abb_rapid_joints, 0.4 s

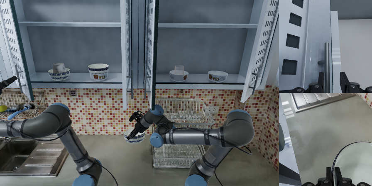R joints -25 -69 -127 -36 93 -2, 308 71 309, 24 59 -77, 92 -38 0, 8. L joints -3 -113 -70 -25 -86 2, 171 657 757, 1 -88 47, -100 -1 0, 28. Camera -774 10 1057, 93 -1 -37, -1 -100 0
T_ROB_R: MoveAbsJ [-24.5,-69.1,-126.9,-36.0,92.6,-1.9], vmax, fine, tool0;
T_ROB_R: g_MoveTo 8.2;
T_ROB_L: MoveAbsJ [-3.1,-112.6,-69.7,-24.6,-85.6,1.7], vmax, fine, tool0;
T_ROB_L: g_MoveTo 28.4;

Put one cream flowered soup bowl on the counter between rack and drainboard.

T_ROB_R: MoveAbsJ [-19.5,-94.8,-129.4,-10.3,67.0,18.5], vmax, fine, tool0;
T_ROB_R: g_MoveTo 0.2;
T_ROB_L: g_MoveTo 28.1;
